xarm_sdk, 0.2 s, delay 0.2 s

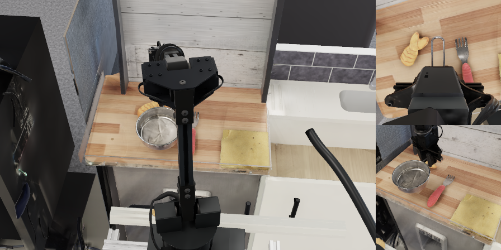R 299 66 79, 13 3 -99, -22 -97 -6, 20. Camera -436 -39 854, 66 6 -75, 9 -100 0
arm.set_servo_cartesian([299.1, 66.0, 79.0, -176.4, -7.1, -13.0])
arm.set_gripper_position(308)

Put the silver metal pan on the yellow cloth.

arm.set_servo_cartesian([309.0, -51.4, 83.2, -180.3, -8.0, -5.2])
arm.set_gripper_position(0)
